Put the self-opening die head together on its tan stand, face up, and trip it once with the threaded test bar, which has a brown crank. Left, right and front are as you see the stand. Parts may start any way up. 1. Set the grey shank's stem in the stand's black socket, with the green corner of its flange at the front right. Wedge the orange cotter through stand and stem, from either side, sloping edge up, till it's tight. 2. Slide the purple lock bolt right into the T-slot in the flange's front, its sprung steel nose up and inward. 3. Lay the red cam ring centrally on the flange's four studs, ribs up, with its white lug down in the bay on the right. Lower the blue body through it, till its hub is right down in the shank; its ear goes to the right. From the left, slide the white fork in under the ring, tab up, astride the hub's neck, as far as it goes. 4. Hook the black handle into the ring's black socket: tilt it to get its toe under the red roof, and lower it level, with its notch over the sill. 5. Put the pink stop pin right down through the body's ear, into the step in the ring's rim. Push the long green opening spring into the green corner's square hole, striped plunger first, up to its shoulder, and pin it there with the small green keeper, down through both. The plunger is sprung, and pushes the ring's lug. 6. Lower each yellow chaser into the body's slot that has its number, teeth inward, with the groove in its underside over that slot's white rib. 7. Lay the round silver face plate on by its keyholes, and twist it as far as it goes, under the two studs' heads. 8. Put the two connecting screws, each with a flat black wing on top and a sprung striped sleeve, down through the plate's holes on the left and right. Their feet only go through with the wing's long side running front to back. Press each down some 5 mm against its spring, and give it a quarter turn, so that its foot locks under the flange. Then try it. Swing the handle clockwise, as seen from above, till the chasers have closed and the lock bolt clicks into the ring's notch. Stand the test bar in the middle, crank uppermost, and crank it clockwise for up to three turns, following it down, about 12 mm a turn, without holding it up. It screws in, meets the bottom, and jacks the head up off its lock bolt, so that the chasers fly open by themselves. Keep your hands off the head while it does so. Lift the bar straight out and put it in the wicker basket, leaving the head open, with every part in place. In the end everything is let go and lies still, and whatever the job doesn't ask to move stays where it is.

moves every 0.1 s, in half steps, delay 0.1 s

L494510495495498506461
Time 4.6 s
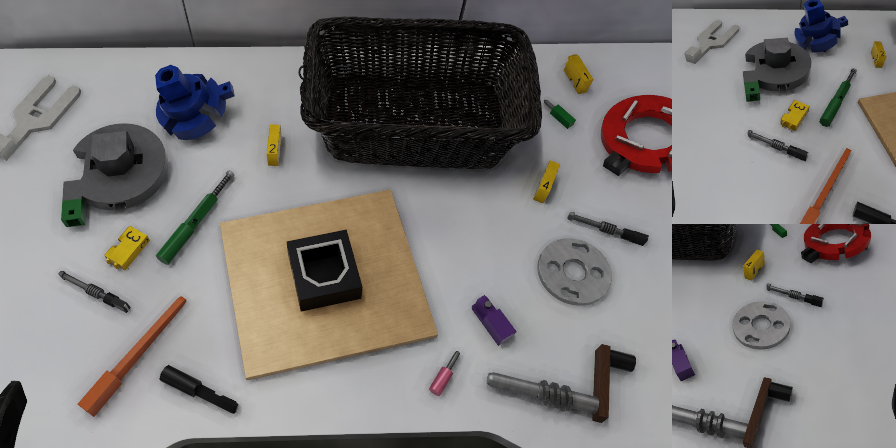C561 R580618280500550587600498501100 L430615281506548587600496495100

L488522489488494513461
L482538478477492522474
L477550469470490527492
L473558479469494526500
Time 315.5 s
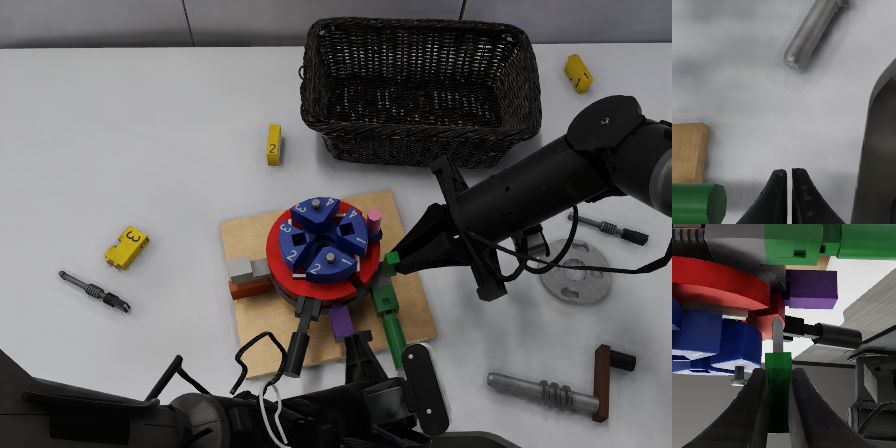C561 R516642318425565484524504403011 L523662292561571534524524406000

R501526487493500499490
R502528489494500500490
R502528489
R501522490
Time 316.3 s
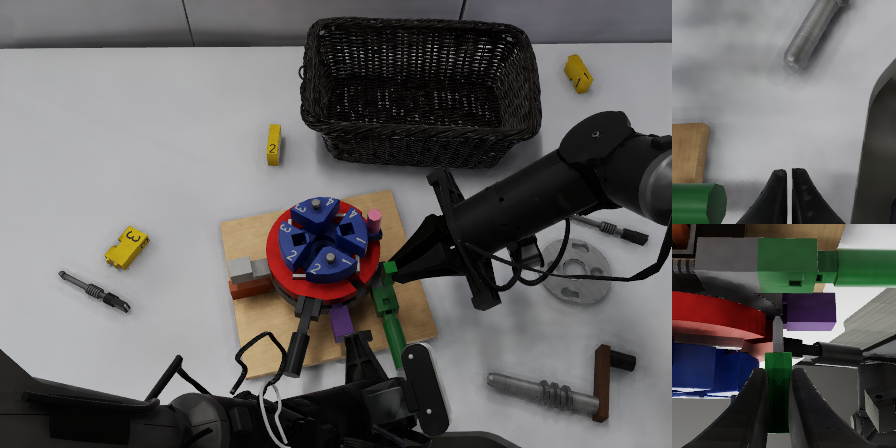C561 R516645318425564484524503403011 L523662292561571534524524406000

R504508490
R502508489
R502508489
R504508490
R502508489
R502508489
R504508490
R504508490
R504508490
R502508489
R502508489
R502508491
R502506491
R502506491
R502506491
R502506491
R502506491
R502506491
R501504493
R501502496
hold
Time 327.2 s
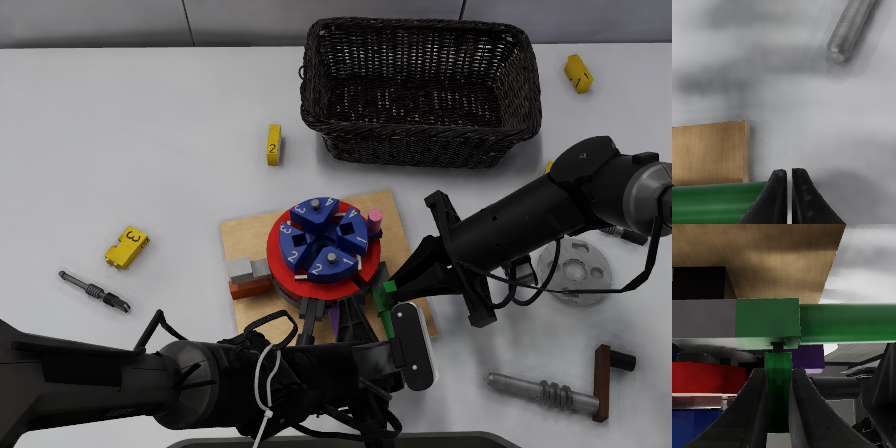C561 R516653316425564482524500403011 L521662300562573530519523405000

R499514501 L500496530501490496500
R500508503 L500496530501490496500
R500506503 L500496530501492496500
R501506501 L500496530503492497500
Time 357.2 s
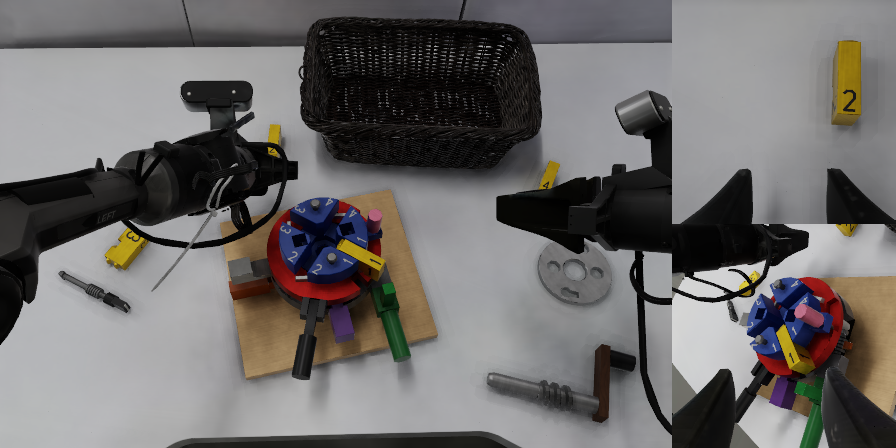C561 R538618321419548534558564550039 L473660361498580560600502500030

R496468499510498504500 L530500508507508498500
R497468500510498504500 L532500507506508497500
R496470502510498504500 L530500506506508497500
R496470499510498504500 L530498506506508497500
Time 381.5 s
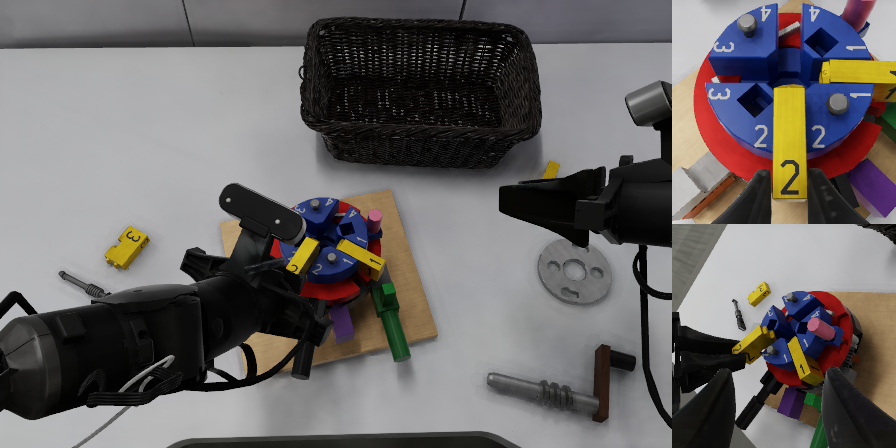C561 R538614321418545536557563553039 L490643316532577555587499450014

L501512499
L500516497
L498518496
L498516496
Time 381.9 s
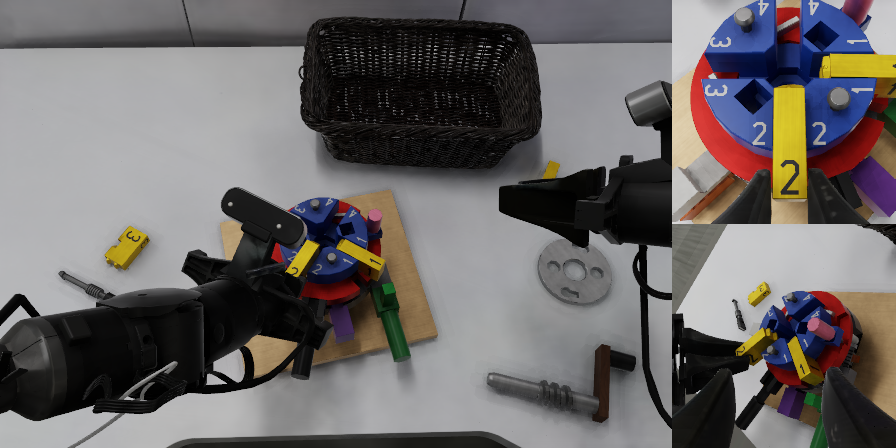C561 R538614321418545536557563553039 L490645316532577555586500449014

L500514497
L500512497
L500510497
L500510497
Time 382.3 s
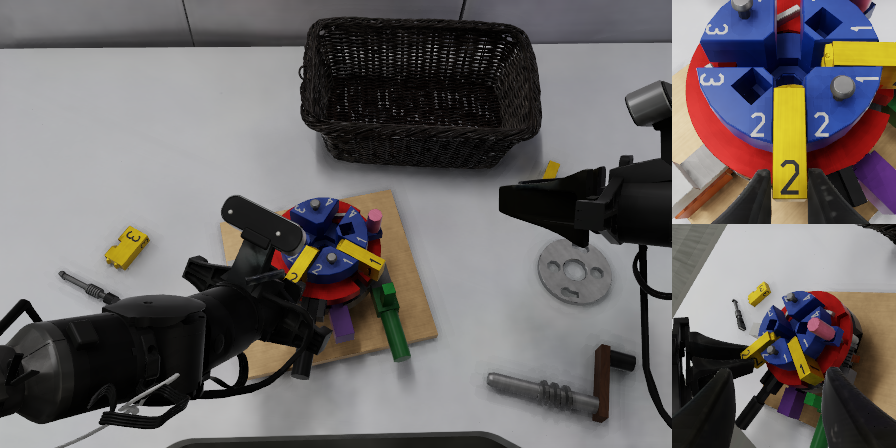C561 R538614321418545536557563553039 L490647316533576556586500449014

L500508500
L500508500
L500508500
L500508500
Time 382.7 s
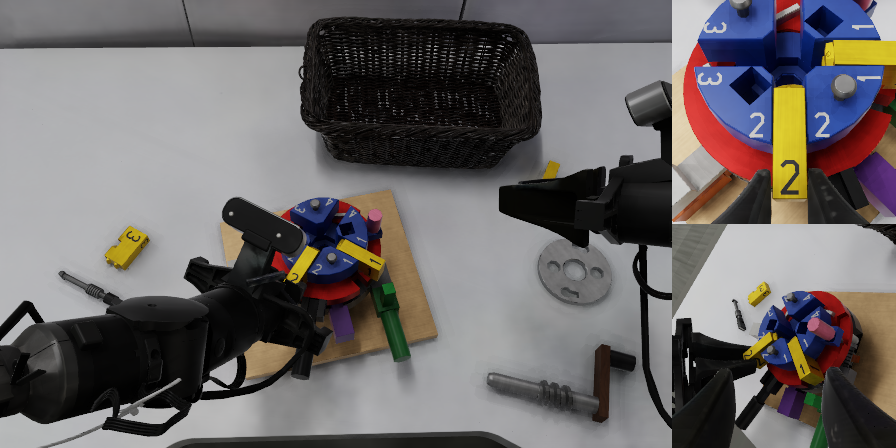C561 R538614321418545536557563553039 L490648316533576556586500449014

L500508500
L501506501
L501506501
L500504500
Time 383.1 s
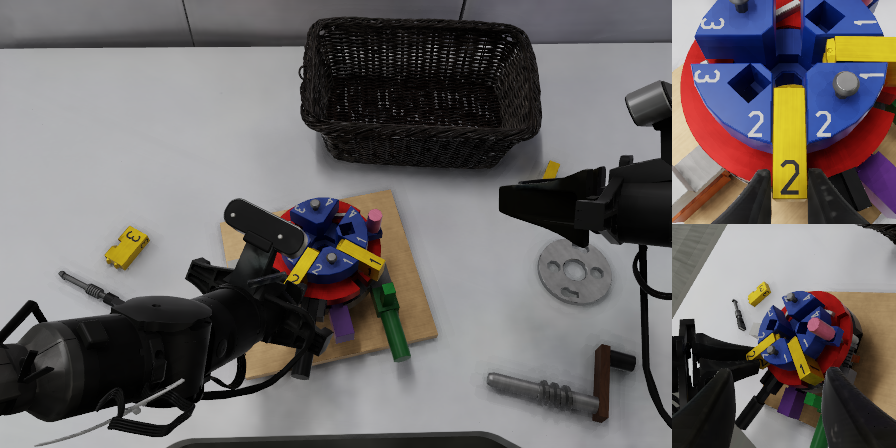C561 R538614321418545536557563553039 L490649316533576556586500449014

L500504500
L500504500
L500504500
L500504500
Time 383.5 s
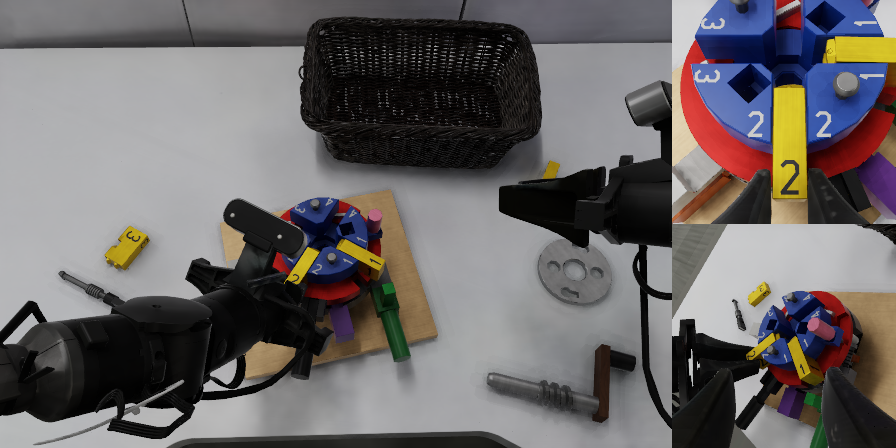C561 R538614321418545536557563553039 L490649316533576556586500450014

L500504500
L500504500
L500504500
L500504500
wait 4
L500502500500502500527
L500504500500502500527
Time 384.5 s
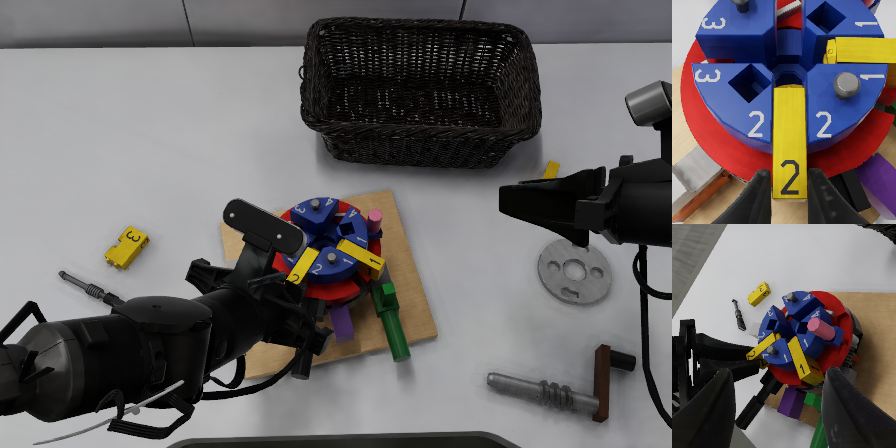C561 R538614321418545536557563553039 L491649316533576555586499449027

L500502500500502500521
hold
L496496499
L496496499
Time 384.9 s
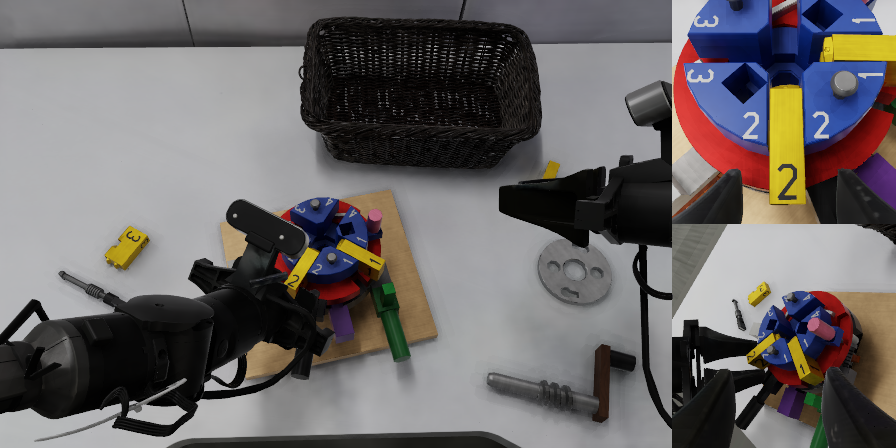C561 R538614321418545536557563553039 L491650316534576555586499449039

L497496497
L493488493
L491480489501500501500
L485468481
L477456474
L461462489494484503500
L446472506490470505500
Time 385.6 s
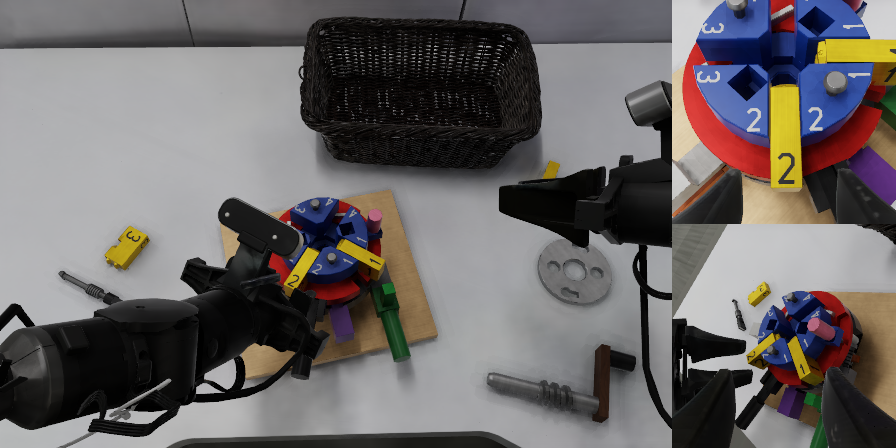C561 R538614321418545536557563553039 L489645314533576555586499449039

L440488527485460505500
L438496541483454504500
L439504547482454502500
L441512544480454504500
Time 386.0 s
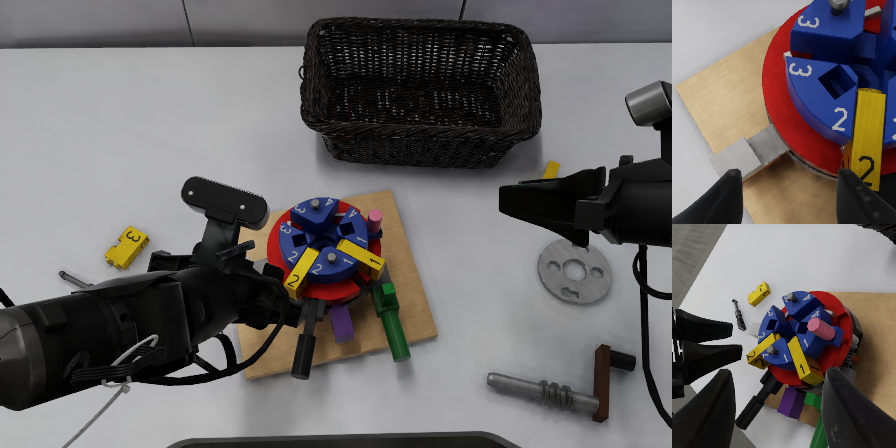C561 R538614321418545536557563553039 L478645321516582554596498474039

L440514540479454502500
L438514536477454501500
L439514531476454500500
L442516526476456500500
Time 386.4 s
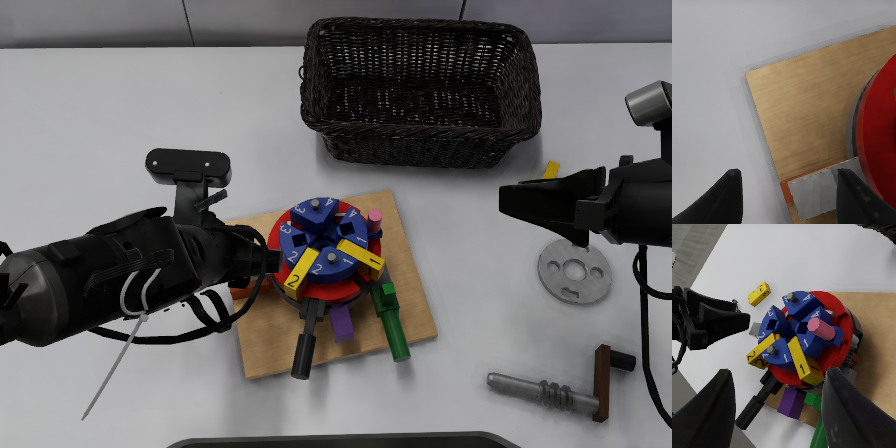C561 R538614321418545536557563553039 L470648327504588548600498496039

L443516521474456498500
L443516518476456497500
L446514516474456496500
L448514513474458493500
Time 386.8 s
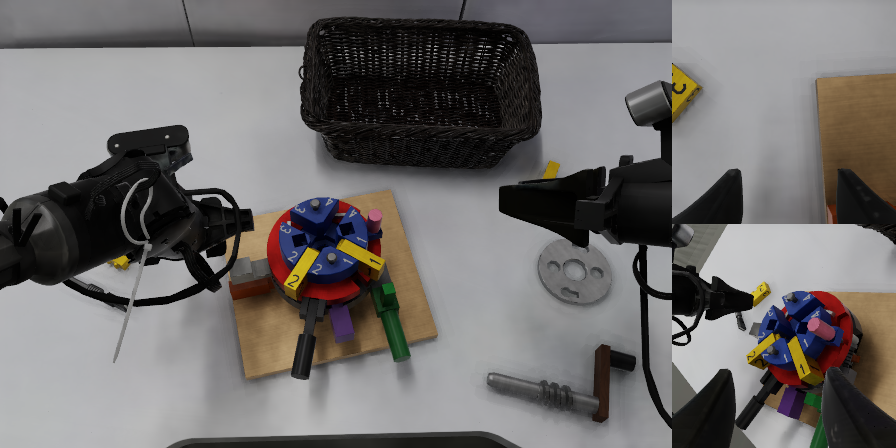C561 R538614321418545536557563553039 L460652332494593537598498522039

L451514510473458491500
L452514508471458490500
L455512505473458489500
L456512504472460486500
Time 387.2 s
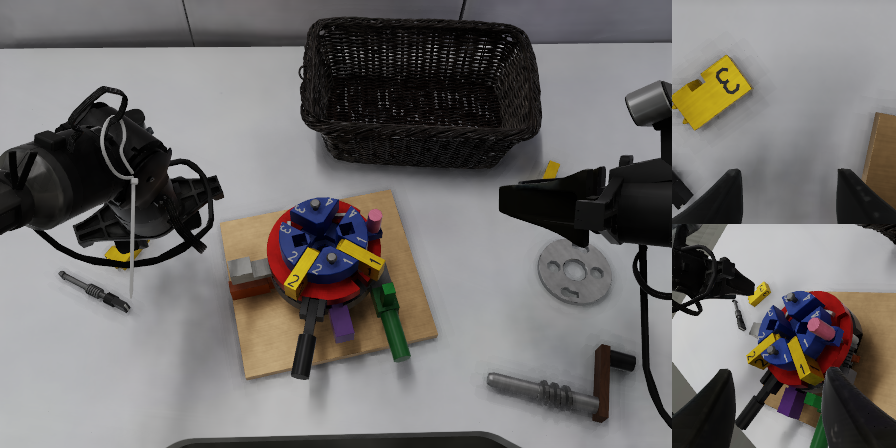C561 R538614321418545536557563553039 L452655336490597522589498545039

L460510502474460484500
L463508502474460482500
L465506503475462480500
L468504503475462477500
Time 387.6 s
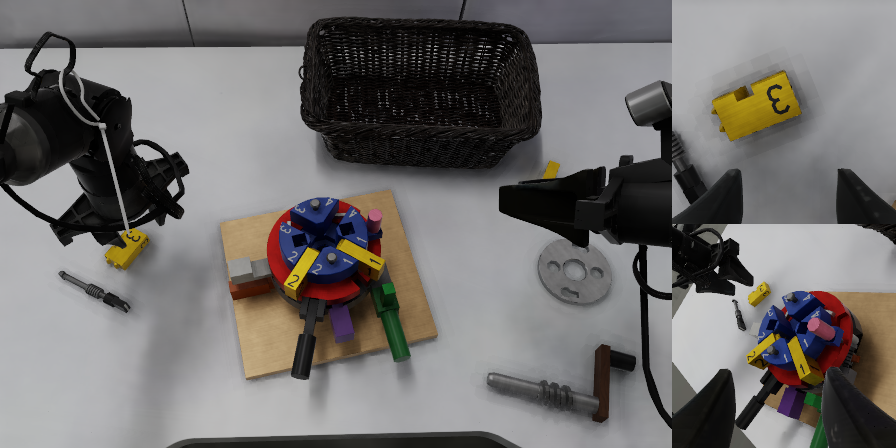C561 R538614321418545536557563553039 L444658338495600507576499565039

L482500500482476484500
L487498499485480484500
L489496501485480484500
L492496500486482482500
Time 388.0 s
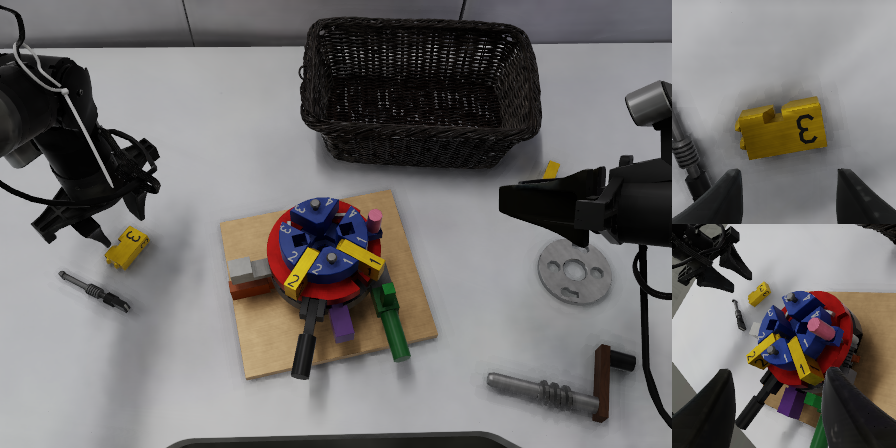C561 R538614321418545536557563553039 L439660339502600499565500576039

L492494500488482484500
L494492500489486485500
L496490502491488486500
L499490499492492488500
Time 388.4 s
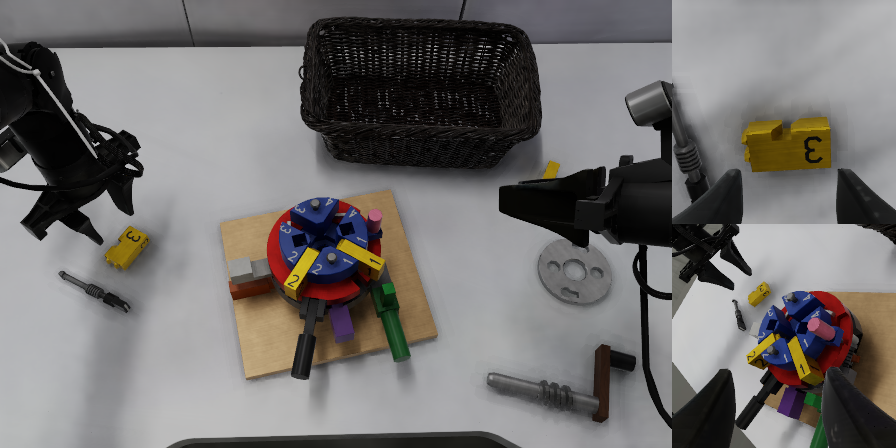C561 R538614321418545536557563553039 L436660340508599494556501583039

L500490497492492488500
L500490500494490486500
L504490498495492488500
L508488497497498492500
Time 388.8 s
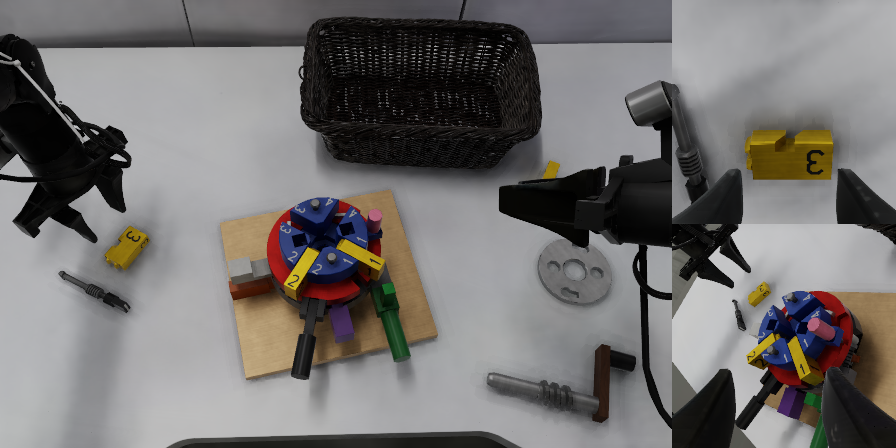C561 R538614321418545536557563553039 L434661341513599492551501586039

L511488494498502493500
L512488495497502494500
L512488495
L511486494
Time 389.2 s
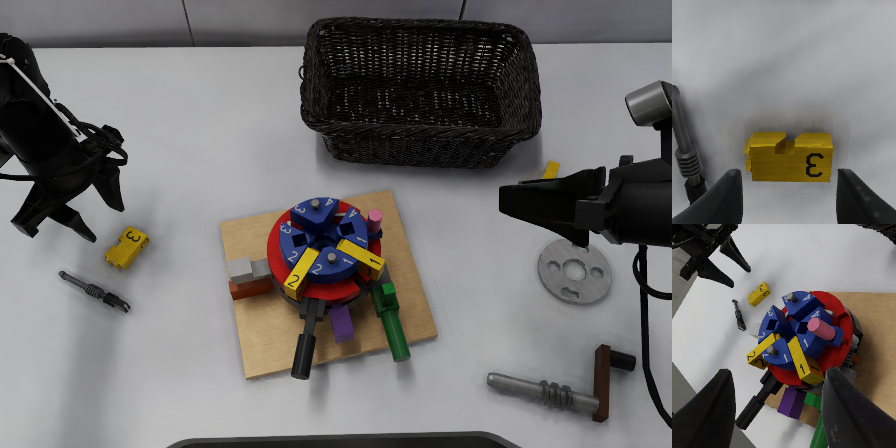C561 R538614321418545536557563553039 L434661341513599491551501586039

L511486494
L511486494
L511486497
L511486497
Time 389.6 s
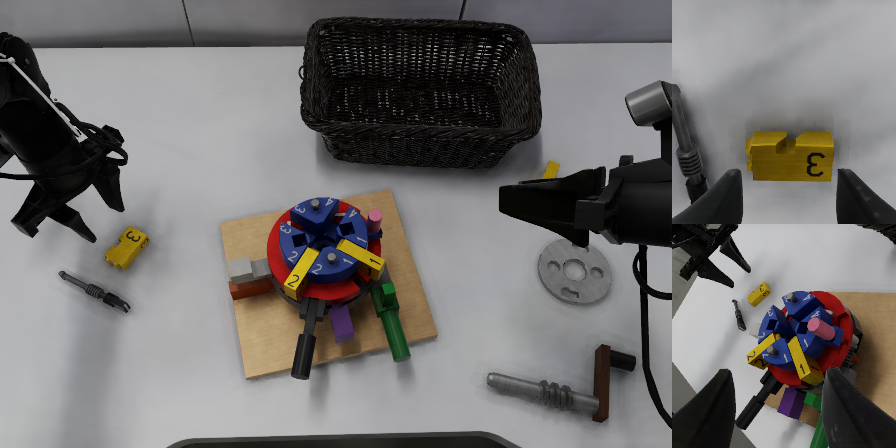C561 R538614321418545536557563553039 L434661341514599490551501586039

L508488497
L508490497
L508490497
L508490497
L508490497
L508490497
L507492498
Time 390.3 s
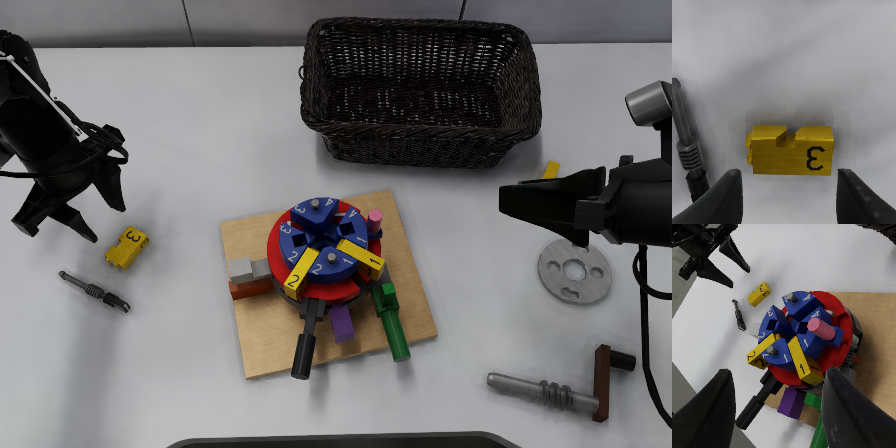C561 R538614321418545536557563553039 L435660340515598489551502586039

L504492498
L503494500
L501494501
L501496501
L501496501
L501496501
L501496501
L501496501
L501496501
L501496501
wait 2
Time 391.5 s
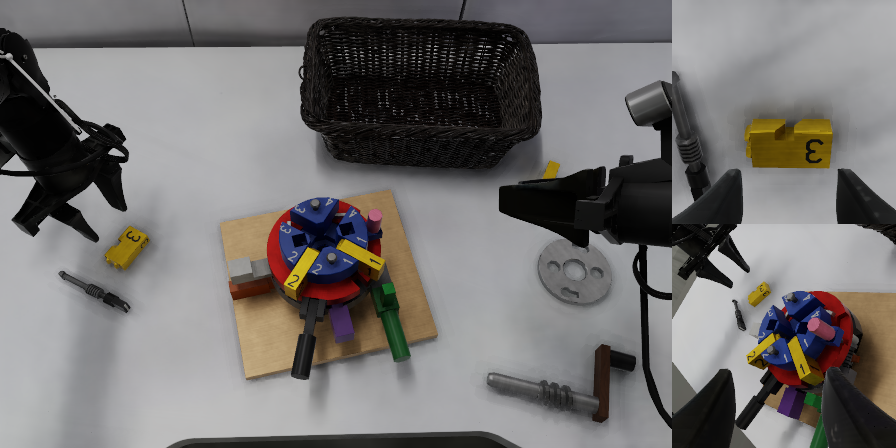C561 R538614321418545536557563553039 L435660341515598490551501586039

hold
hold
hold
L507522495503500500529
L512542495503500500529
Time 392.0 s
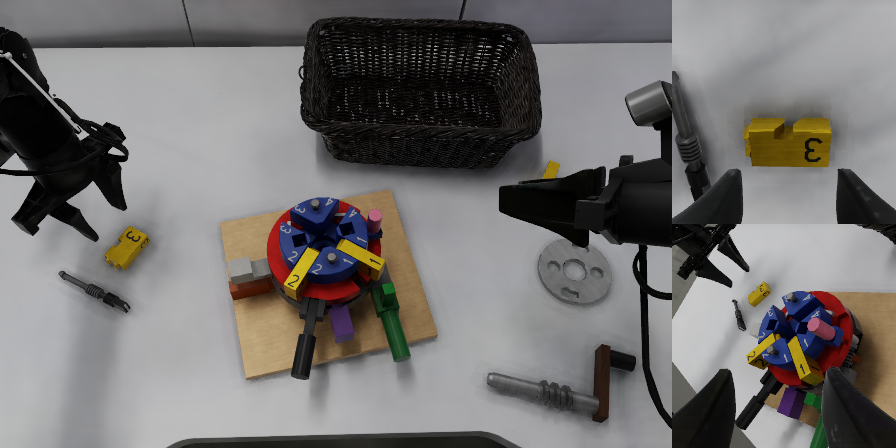C561 R538614321418545536557563553039 L435660340516598490551501586050

L510542495503500500517
L510544498
L508546497
L507548495
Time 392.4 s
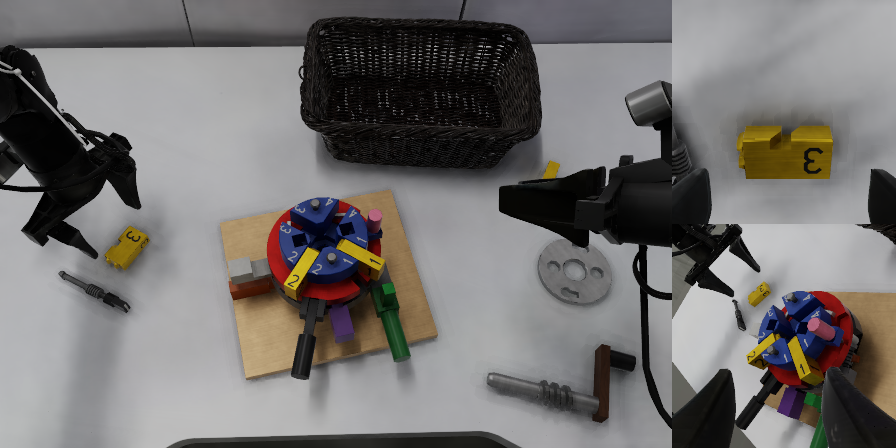C561 R538614321418545536557563553039 L436665340516598492551499586067

L507542495
L506536497
L504532496
L504532496
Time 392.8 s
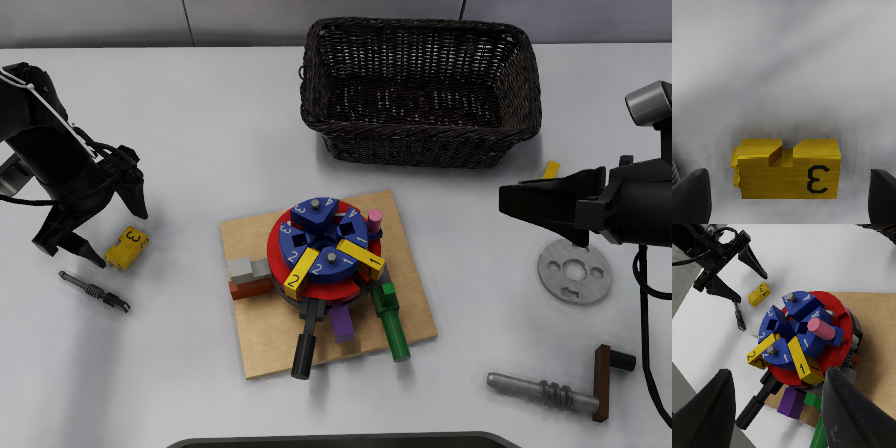C561 R538614321418545536557563553039 L437669340516598492551499586067

L504528496
L504528496
L503528494
L503528494
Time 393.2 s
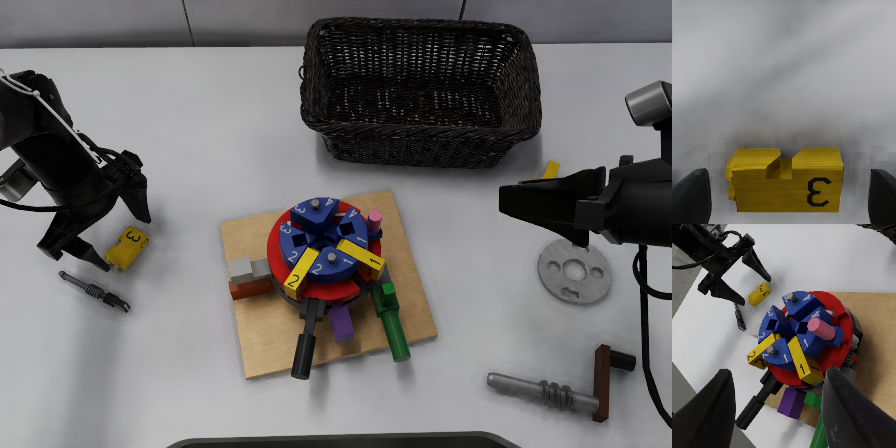C561 R538614321418545536557563553039 L437671340516598492551499586067

L503524494
L503518494
L503516494
L503516494
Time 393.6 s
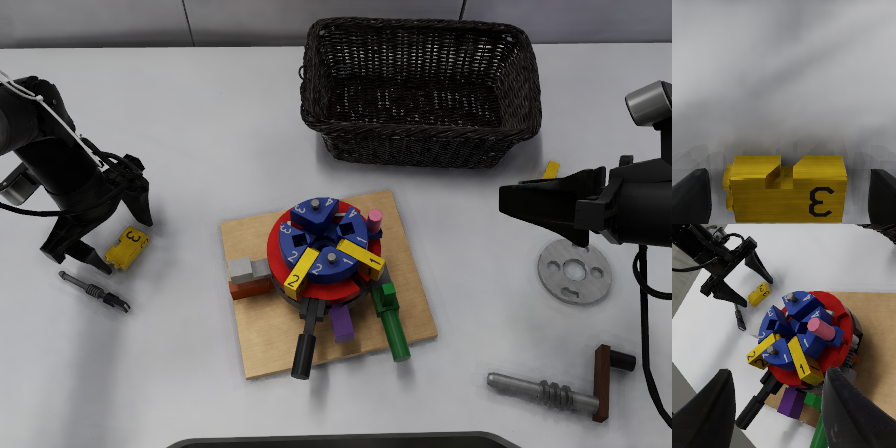C561 R538614321418545536557563553039 L438672339516598492551499586067

L501514496
L501514496
L501514496
L501514496
L501514496
L501512496
L500508497
L501504499
hold
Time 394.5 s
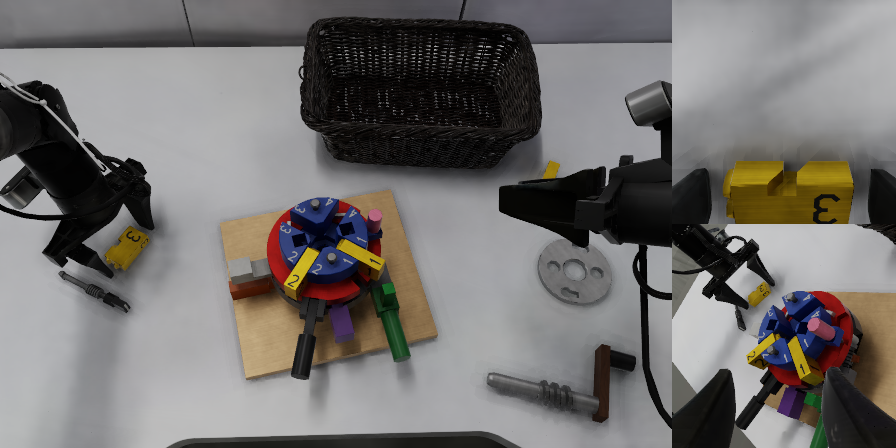C561 R538614321418545536557563553039 L438673339516598491551500586067

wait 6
R492498506494500497491 L500502500501500501460
R486496512490500496491 L500502500501500501460
R479492524483504495495 L499490501501498501460
R473492533477508493500 L499478501500498500460
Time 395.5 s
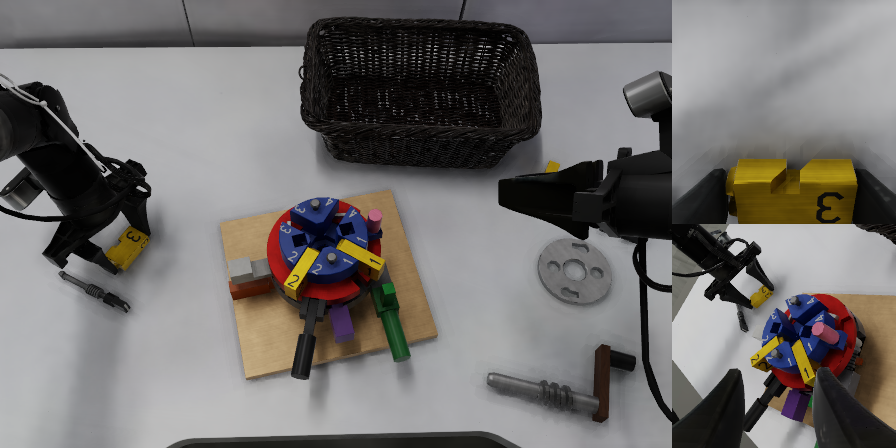C561 R536612322418546534557564551031 L438673338516598491551500586052

R468488541475512491500 L507452504501496499460
R464484546475514491500 L514428505503494497460
R464484543480516493500 L539420514507488490490
R465486539483516495500 L559422518510482482490
